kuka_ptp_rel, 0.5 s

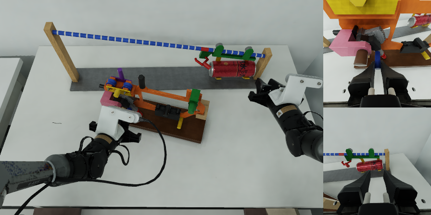R joints -4 91 -29 -13 -38 18, 401 -290 142, 94 7 -35, 1 -98 -18, 31. L joints -43 93 -26 -39 -32 16, 318 115 74, 79 -23 -56, -28 -96 0, 13. Camera -4 -7 705, 50 2 -87, 1 -100 -1

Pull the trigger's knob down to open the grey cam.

R: GRIP(30.4)
L: PTP_REL {A1 -1.77, A2 1.53, A3 0.11, A4 -1.09, A5 -2.31, A6 -0.56}
L: GRIP(0.0)
